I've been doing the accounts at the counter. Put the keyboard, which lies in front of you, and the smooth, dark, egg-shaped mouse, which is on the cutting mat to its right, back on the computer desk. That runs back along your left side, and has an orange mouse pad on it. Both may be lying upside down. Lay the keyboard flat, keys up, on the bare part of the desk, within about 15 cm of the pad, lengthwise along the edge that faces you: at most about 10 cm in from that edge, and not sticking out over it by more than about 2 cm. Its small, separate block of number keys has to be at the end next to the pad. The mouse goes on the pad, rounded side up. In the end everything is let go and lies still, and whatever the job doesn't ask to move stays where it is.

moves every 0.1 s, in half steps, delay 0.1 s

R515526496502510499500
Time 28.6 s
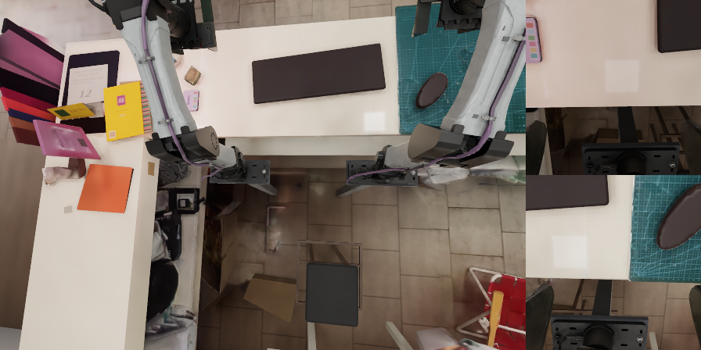C578 R575643348500588547600501499087 L439643354503589546600498497087

R530552493506520498500
R530548493508520497500
R537538500518524494500
R543536508526526491500
R541536505523526490500
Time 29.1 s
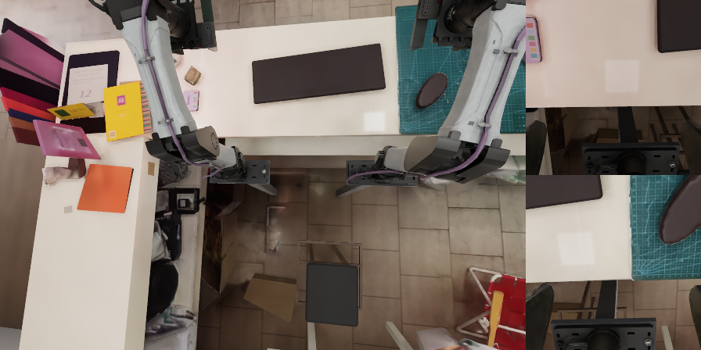C578 R578656344503589545599503488087 L439643354503589546600498497087

R545540507524526489500
R548542511528528487500
R546540508526526488500
R548540507529528486500
R551540512532528483500
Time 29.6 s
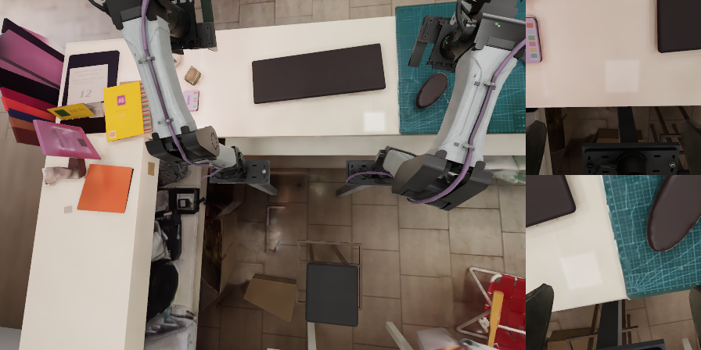C578 R584670341513585550596501474087 L439643354503589546600498497087

R549540509531528485500
R552540509531528485500
R551536512532528483500
R550534510532526483500
R541510515526520485500
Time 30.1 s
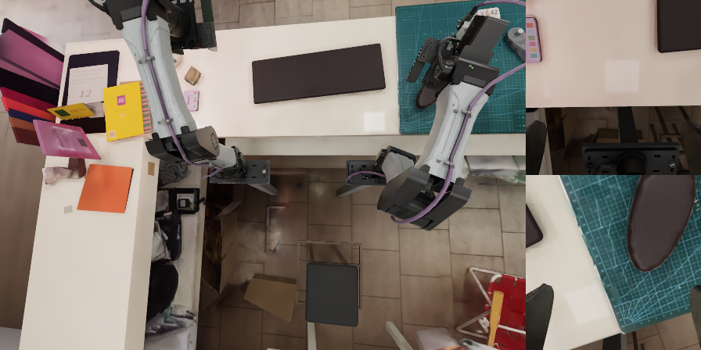C578 R590685338525579556591500459087 L439643354503589546600498497087

R539498519526518485500
R536496515524516485500
R533506508520516487500
R531504505519514488500
R529496509519512488500
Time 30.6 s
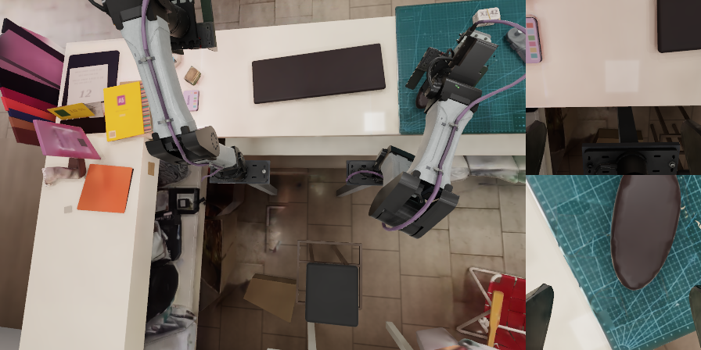C578 R593690338532574560588500452087 L439643354503589546600498497087

R526492508517512490500
R524492509516512488500
R525494506514512489500
R524496505514512489500
R522490506513510490500
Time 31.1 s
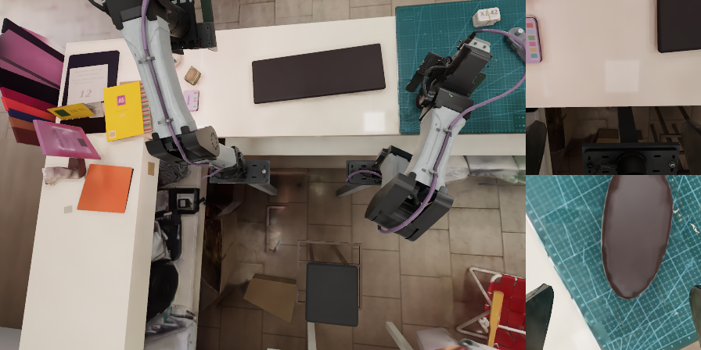C578 R595694337536570561586500449087 L439643354503589546600498497087

R520484507511508492500
R519480508511506492500
R519480508510506493500
R516482508510506493500
R515482506508504494500
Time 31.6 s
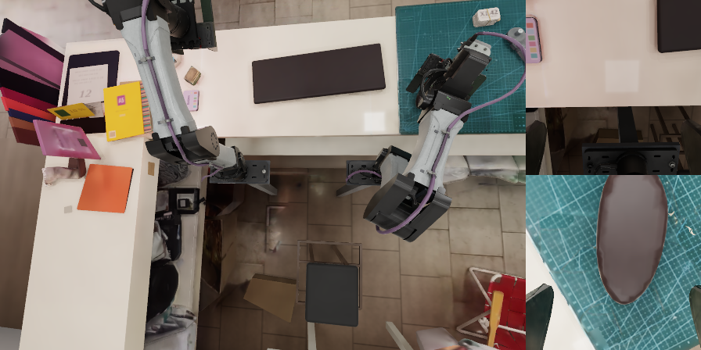C578 R596693337538569562585500448087 L439643354503589546600498497087

R512484506508504494500
R508490504505504496500
R504494502
hold
hold
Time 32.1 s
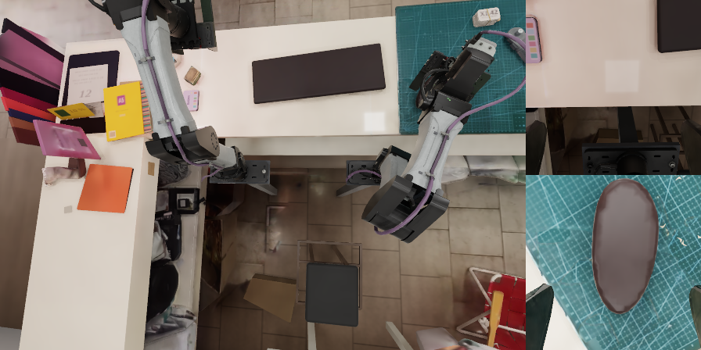C578 R598691338541566563584500446087 L439643354503589546600498497087

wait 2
R498508501
R502514503
R504518505500502500500
R505520506
R505520506
R505520506498504501500
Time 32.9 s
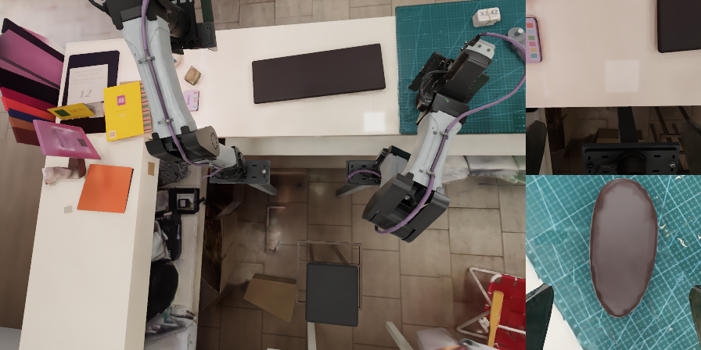C578 R598694338542565563583500445087 L439643354503589546600498497087

R505518506
R505520506
R505522506498504501500
R505520506
R505520506
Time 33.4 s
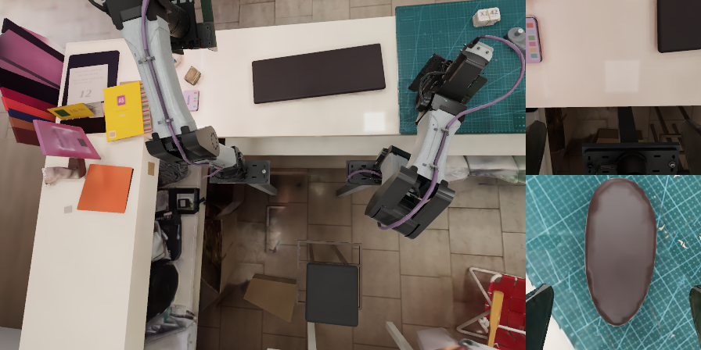C578 R599697339544566561582500442087 L439643354503589546600498497087

R504520509
R503522508500502500500
R503522508
R503518508
R503518510499502498500
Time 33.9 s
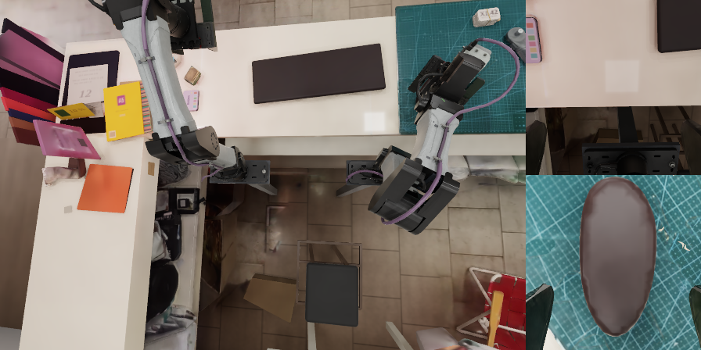C578 R600700340545565561581500441087 L439643354503589546600498497087

R502520509
R502522509
R502524506
R502520506498500501500
R500520507
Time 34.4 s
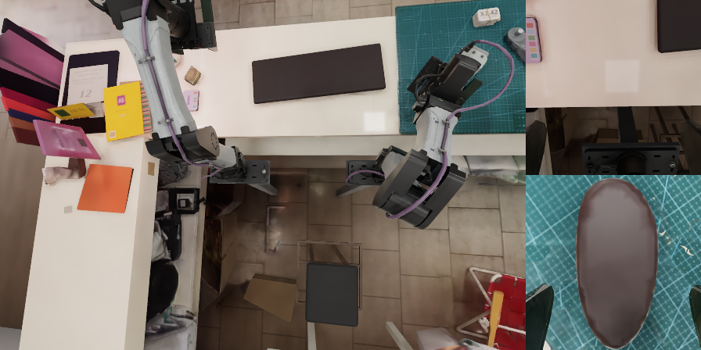C578 R601704340546565560580499440087 L439643354503589546600498497087

R500520507
R501524504
R500526503
R500522503
R501520504
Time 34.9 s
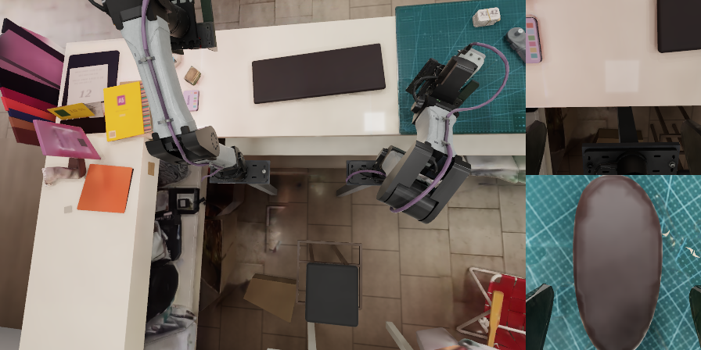C578 R601707341546566560580499440087 L439643354503589546600498497087

R501520504
R501522504
R501524504
R501522504
R500522503
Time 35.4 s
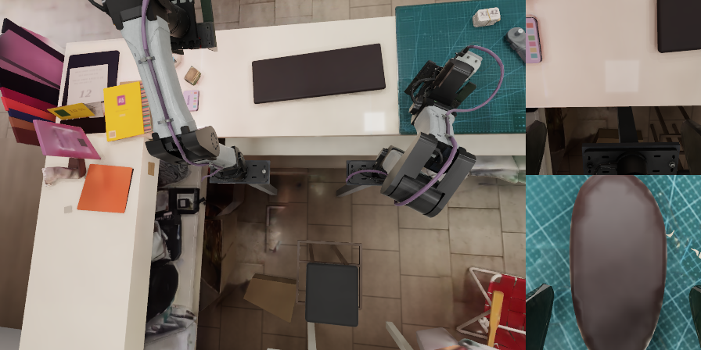C578 R601710341546566560580499440087 L439643354503589546600498497087

R500522503
R500518503
R500520503
R500520503
R498520501
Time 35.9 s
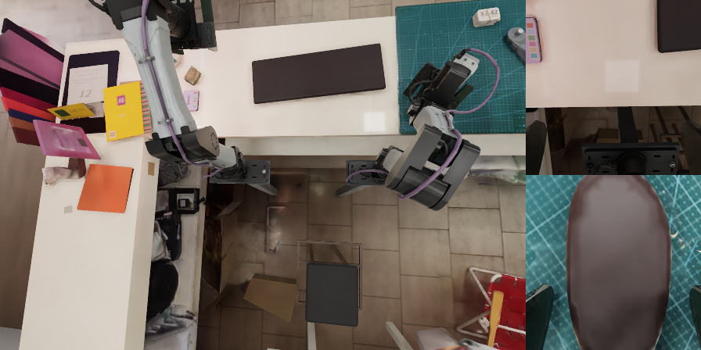C578 R602713342546565560580500440087 L439643354503589546600498497087

R497520500
R498520501
R498520501
R498522501
R497524500
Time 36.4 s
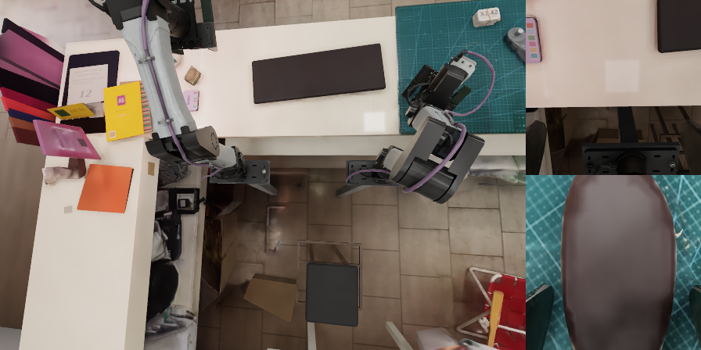C578 R602715342546565561580500440087 L439643354503589546600498497087

R495524496
R492532493495500504500
R490538490494500505500
R488540487492500506500
R500500500500500500500
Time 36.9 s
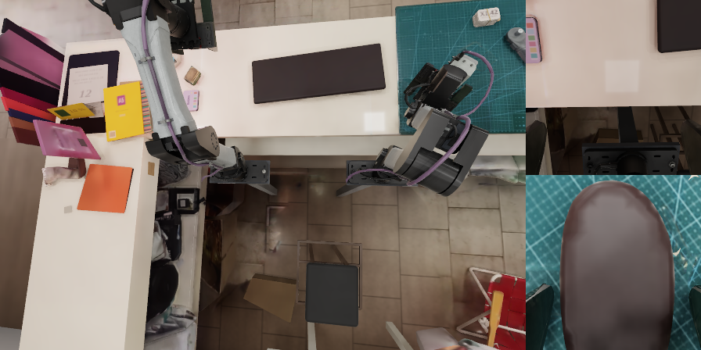C578 R604715344550560563579500438087 L439643354503589546600498497087

R500500500500500500500
hold
R499504498
R499504498
R497504500498500501460
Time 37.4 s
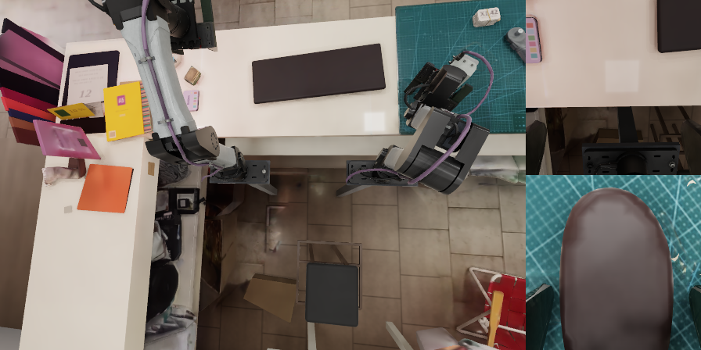C578 R604715345550559563579500438087 L439643354503589546600498497087

R497504500498498501460
R499504498498500501460
R499504498498500501460
R497504500498498501460
R496504498498498501460
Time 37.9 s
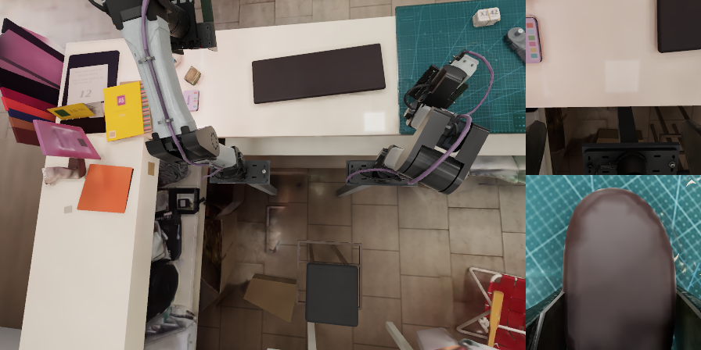C578 R604715345550559563579500438061 L439643354503589546600498497087

R499504498
R497504500
R497504500
R496504501
R497504500
R497504500
R497504500
R497504500
R497502500
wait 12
R499472498
R500442500
R500434500
R489416518505496506490 L510506523510512500500
R473416530508492517490 L518512544520526500500
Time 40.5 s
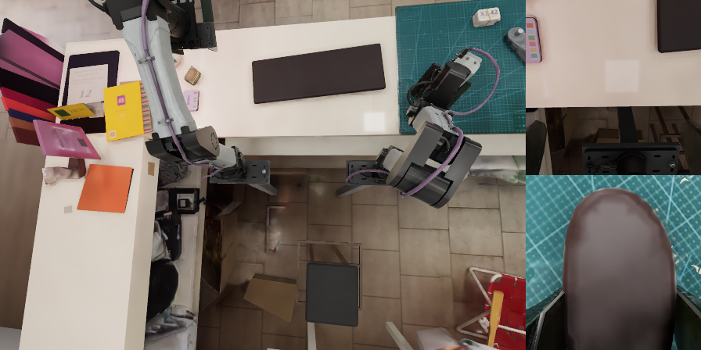C578 R604709344549561562579499438061 L439644354503589546600498497087

R473434528508492517490 L518510541519524498500
R450454537512488526490 L528500551530534497500
R431474544512486536490 L535490561539540499500
R441476541513488530490 L531490549533534498500
R438468551516488535490 L535488557538538497500
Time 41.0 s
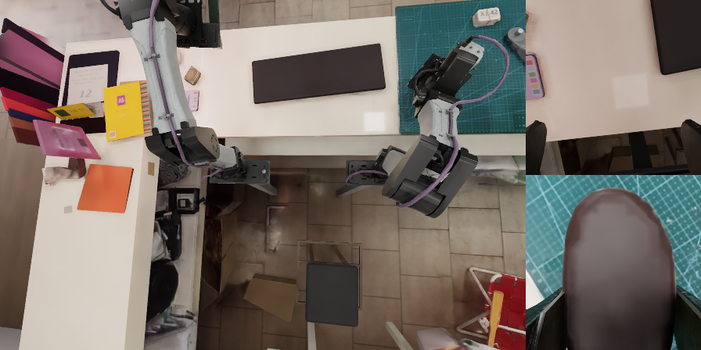C578 R595705348534568565582512445061 L442650362511585552598499482087

R431468554517486540490 L537488563543540498500
R441468549517488532490 L534486549536534498500
R433464550516488535490 L538484554539538499500
R425462551515486541490 L541482565544542499500
R437462547513488535490 L537484550537536500500
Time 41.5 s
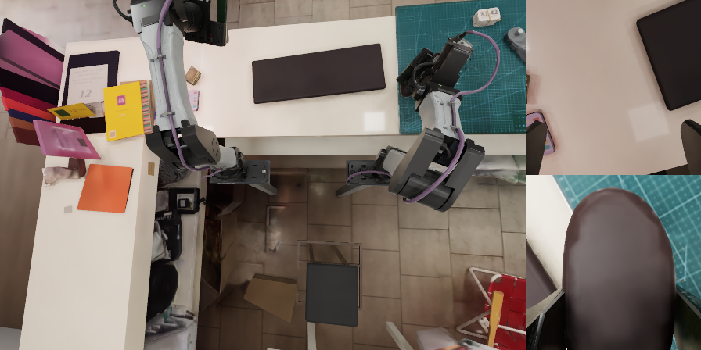C578 R584705352515572568582530451061 L445654371522576561594502465087

R430460547513488538490 L539486553540538500500
R422458546511486542490 L543482558546542501500
R434460542511488534490 L537482547540536500500
R428456541509488538490 L541482549543538501500
R420454540508486544490 L546480555548542501500
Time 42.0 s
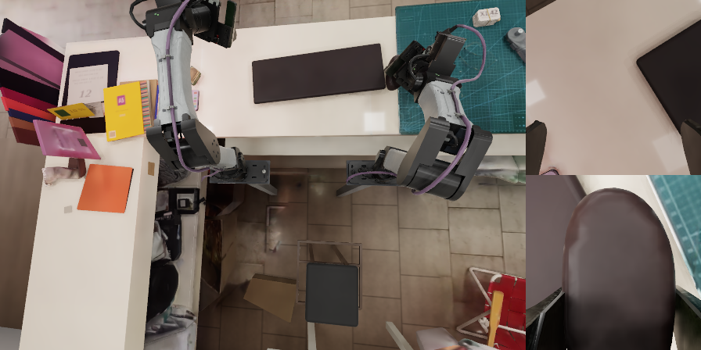C578 R572704357495572569577547457061 L450659379532567567586508450087

R432456536507488537490 L539480543541536502500
R426454535505488541490 L543480545544538502500
R418452534503486545490 L547480550548542501500
R431454531503488538490 L541482539540536500500
R423452530501486542490 L546488538543540501500
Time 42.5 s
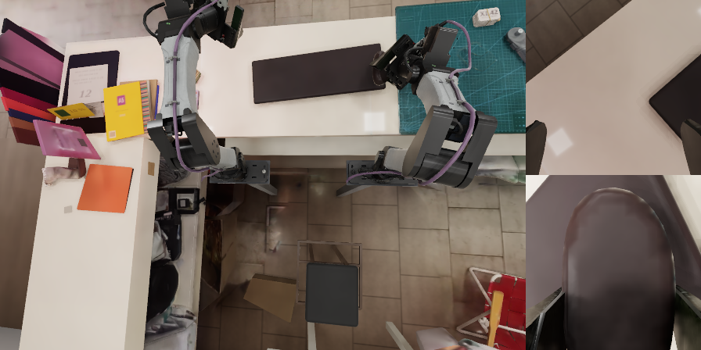C578 R559701361473570566568562461061 L455664385545556570576518437087

R416446528499484546490 L549492543547542503500
R431450524500486537490 L542496533538536501500
R424448522498486541490 L545500531540538503500
R417444522496484545490 L549500533545542504500
R402440523492480553490 L557512530550546503500
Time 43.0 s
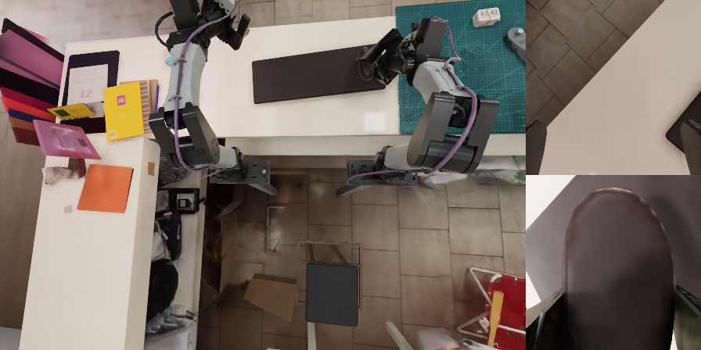C578 R547698364455566560557573462061 L460667390556543571564532430087

R398434524491478554490 L562518526551550505500
R398428521489476556490 L563514521555550504500
R400424522489476556490 L564504515558550504500
R400422520487474557490 L564502505561550505500
R400420517487474557490 L564500499561550505500
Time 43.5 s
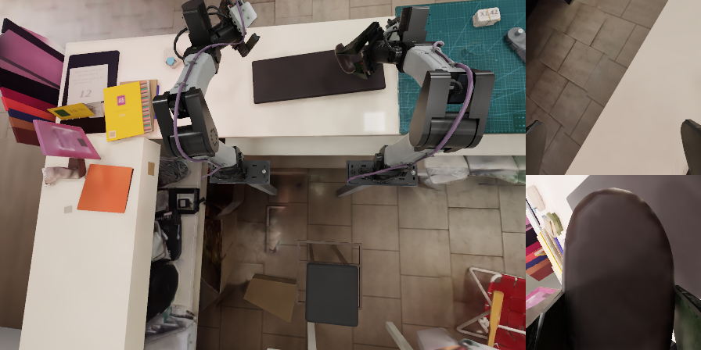C578 R530693366431556545539582458061 L468677392572530563545549425087

R403416517489472556490 L564500489561550505500
R406412518488470554490 L565500484561550505500
R434422515495476541490 L551488485548538504500
R441426511496478538490 L547486480547536503500
R445430506495478536490 L543484478544532502500
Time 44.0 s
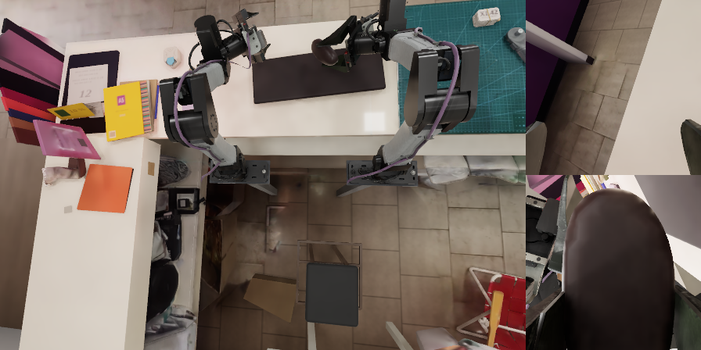C578 R516686368414542529525584453061 L476682390584517552529567432087

R442432509495476536490 L542496473540532503500
R455440506499480528490 L536498478530526503500
R464442505501482524490 L532492479528524501500
R469442505502482523490 L529492479526522501500
R468446507502482523490 L528500477523522500500
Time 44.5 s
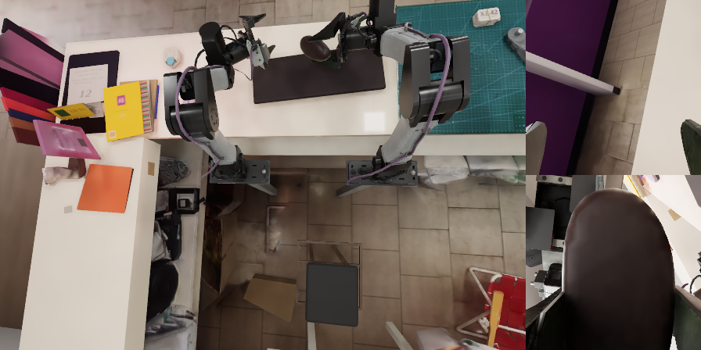C578 R509681369407532520518584449061 L480682387589511544520578441087

R470450503501482522490 L526502478518520501500
R473454500502484519490 L524500479518518501500
R474452502502484519490 L523500478517518502500
R474452502503484518490 L523502478516518501500
R476456501503484518490 L522504479513516500500
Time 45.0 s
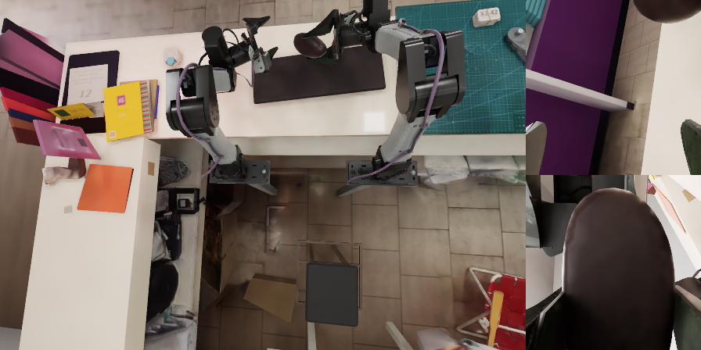C578 R505679370405527514516583447061 L483683385592508539516583446087

R481460502505488516490 L518504481510514500500
R487464500505490514490 L515502484507512500500
R490466500506492511490 L513500488507510500500
R492468499507492510490 L513502488506508501500
R492470499507492510490 L512504489503508500500
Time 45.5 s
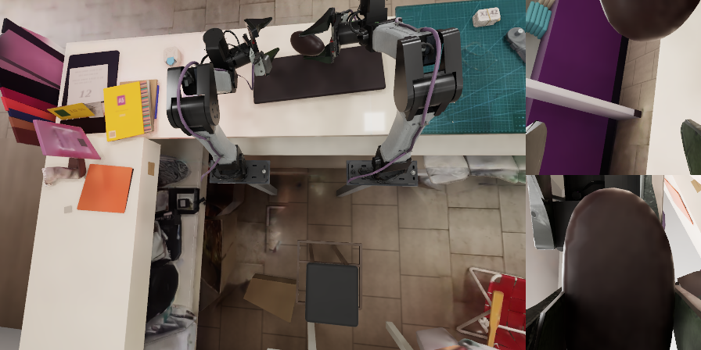C578 R504677370404524511514583446061 L484683385592507537515584448087

R493472500506492508490 L512504489503508500500
R496480501506494505490 L508502491503506500500
R497490500 L505502494
L504502495
R500504500
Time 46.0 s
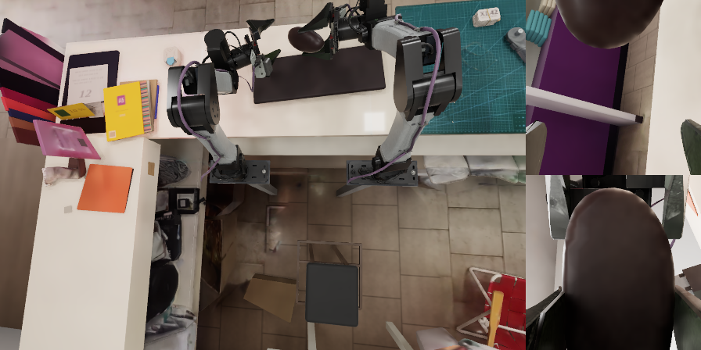C578 R503673370402520509513586450061 L485683383594507535513585449087

R500504500
R500504500
R500504500
R500504500
R500504500
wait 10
L516490491498498501500
L531480482498494501500
L544468475498490504500
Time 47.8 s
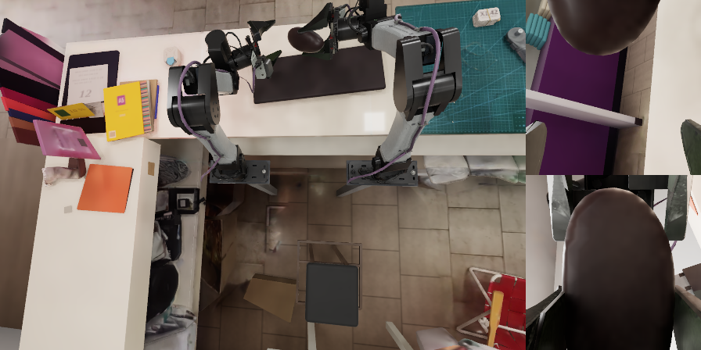C578 R503673370402520508513586450061 L488685381594507532511585448087

L540452480501486504500
L521454494501484504500
L512472496497484502500
L506486495492484503500
L510486490494486502500
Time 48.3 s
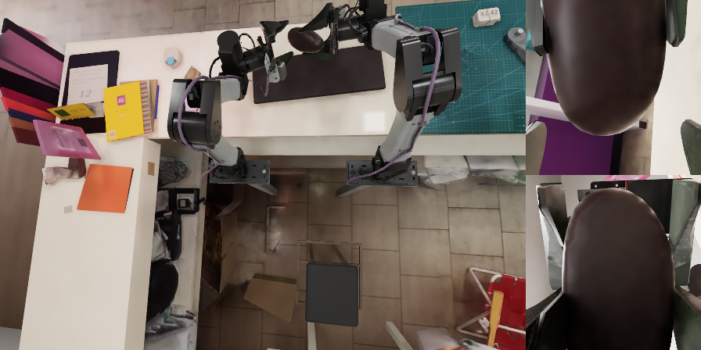C578 R503673370402520509513585450061 L496680376594509534510586450087

L506478495496488501500
L502478496497488500500
L500482497497488500500
L502482493497490500500
L505478494499492498500
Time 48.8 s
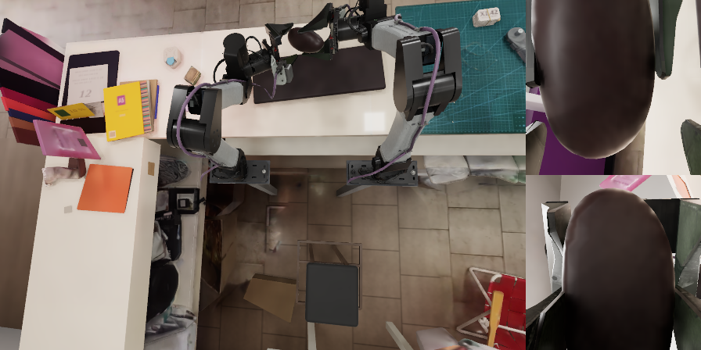C578 R503673370402520509513585450061 L499679374593511536510586449087

L504476495499492498500
L502478496499492498500
L496480498499492498500
L493480500499490498500
L490482503499490498500
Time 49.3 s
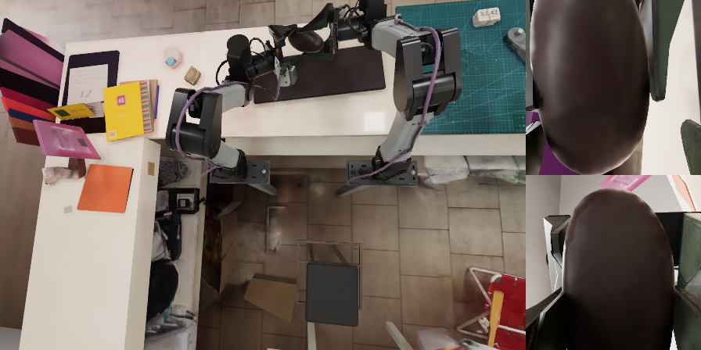C578 R503673370402520509513585450061 L501678373593511536509586449087

L492482503499492498500
L492480503499492498500
L492480503499494498500
L494482502
L497490502
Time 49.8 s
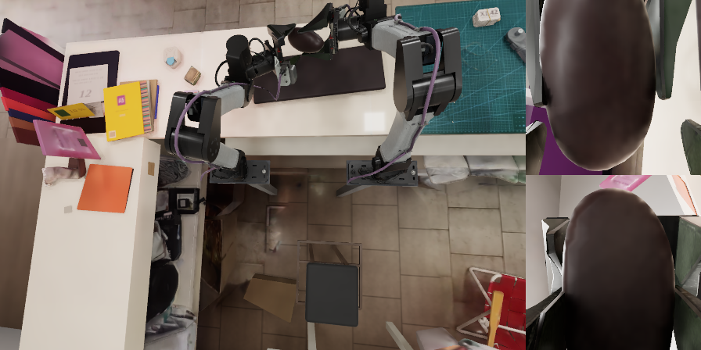C578 R503673370402520509513585450061 L500676372592511538511585449087

L498496504
L498498504
L500496503
L500494503
L500494503
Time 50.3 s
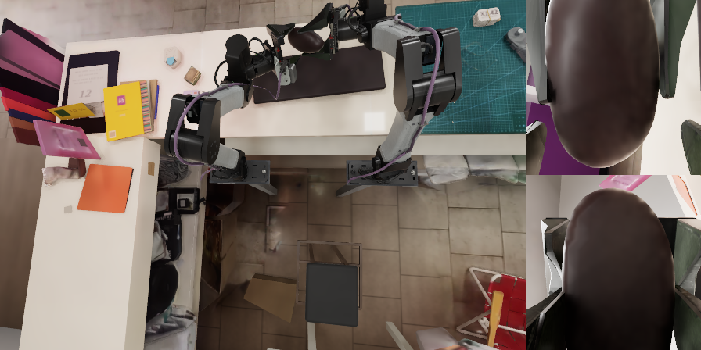C578 R503673370402520509513585450061 L500676373592511539512585448087

L500494503
L500494503
L500494503
L500494503
L501494502
L501494502
L502494503
L501494502
L501496502
hold
L500500500502500499460
L500500500502500499460
L500500500502500499460
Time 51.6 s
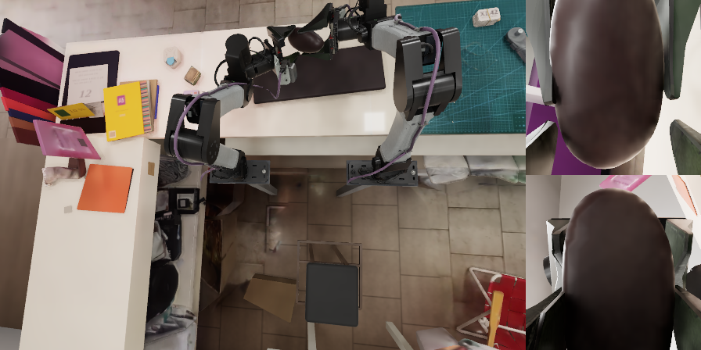C578 R503674370402520509513585449061 L500676373591511539512585449058

L500502500500500500460
L500502500500500500460
L500502500500500500460
hold
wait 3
R500500500500500500527
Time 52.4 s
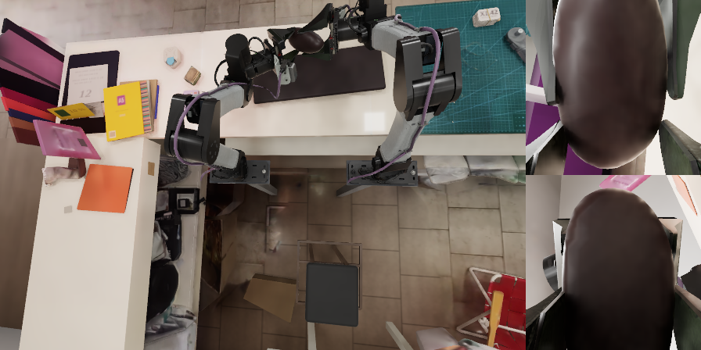C578 R503674370402520509513585449061 L500676373591511539512585449058

R500500500500500500527
R500500500500500500524
hold
hold
hold
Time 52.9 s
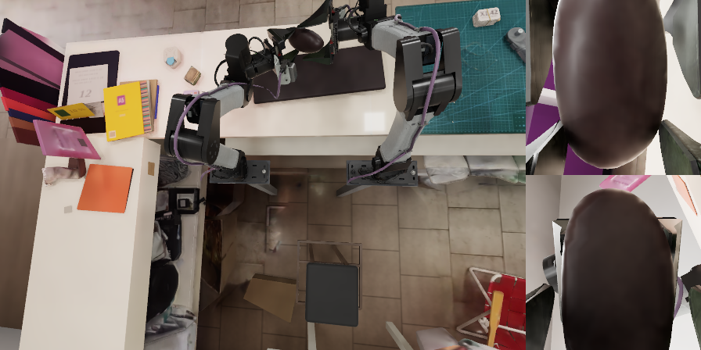C578 R503674370402520509513585449086 L500676373591510539512585449058

hold
R522496499 L473512510
R542492499 L446522518
R552490496 L436526521497500500490
R558482497503498500500 L432524519492496499490
R554476495510494500500 L438516517488496497490
R541474492510492500500 L447512512486496495490
